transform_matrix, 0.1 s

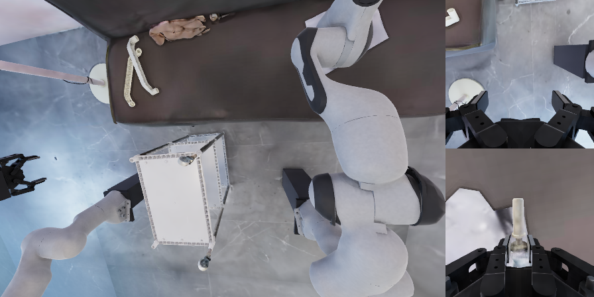R 756 -519 94, 0 0 -100, 20 98 0, 21. L 330 572 416, 1 0 -100, -100 3 -1, 85. Camera 513 -261 882, -22 17 -96, -5 -98 -17
right matrix: -0.979 0.201 -0.002 0.756 0.201 0.979 -0.005 -0.519 0.001 -0.005 -1.000 0.094; gripper: 0.021
left matrix: -0.029 -1.000 0.006 0.330 -1.000 0.029 0.001 0.572 -0.001 -0.006 -1.000 0.416; gripper: 0.085

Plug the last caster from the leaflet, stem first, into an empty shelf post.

right matrix: -0.996 0.091 -0.027 0.745 0.091 0.996 -0.022 -0.517 0.025 -0.025 -0.999 0.150; gripper: 0.000
